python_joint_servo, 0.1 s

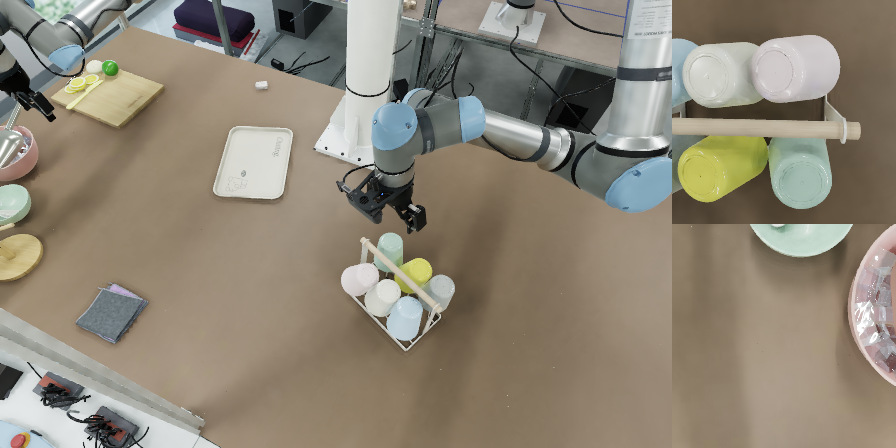R joints 87 -88 93 -95 132 5, 495 -807 213, -6 -5 -100, -6 -100 6, 88. L joints -45 -124 -114 -59 -120 -28, 441 248 245, -9 11 -99, -39 -92 -7, 88. Camera 977 342 1028, -50 -23 -83, -41 91 0
right.servo_j([1.521, -1.542, 1.622, -1.661, 2.295, 0.089])
right.gripper.move(0.088)
left.servo_j([-0.785, -2.172, -1.993, -1.037, -2.100, -0.497])
left.gripper.move(0.088)

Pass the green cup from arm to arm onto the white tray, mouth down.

left.servo_j([-0.765, -2.152, -1.956, -1.104, -2.089, -0.509])
